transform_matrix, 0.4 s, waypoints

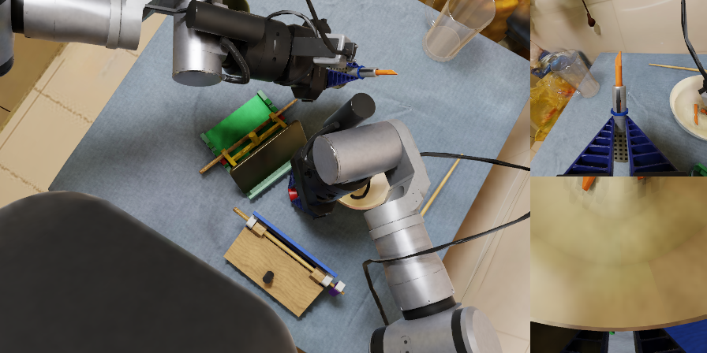R 295 -43 26, -15 16 -98, -69 -72 -1, 25. L 500 -25 171, 46 -74 -49, -89 -38 -26, 16. Camera 167 -56 904, 14 9 -99, 52 -85 0
right matrix: 0.704 -0.693 -0.152 0.295 -0.676 -0.721 0.156 -0.043 -0.218 -0.007 -0.976 0.026; gripper: 0.025
left matrix: -0.001 -0.887 0.462 0.500 -0.557 -0.383 -0.737 -0.025 0.831 -0.258 -0.494 0.171; gripper: 0.016

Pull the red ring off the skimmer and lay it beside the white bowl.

right matrix: 0.701 -0.695 -0.161 0.293 -0.678 -0.719 0.153 -0.045 -0.222 0.002 -0.975 0.020; gripper: 0.038
left matrix: -0.002 -0.887 0.462 0.500 -0.556 -0.383 -0.738 -0.025 0.831 -0.258 -0.492 0.171; gripper: 0.000
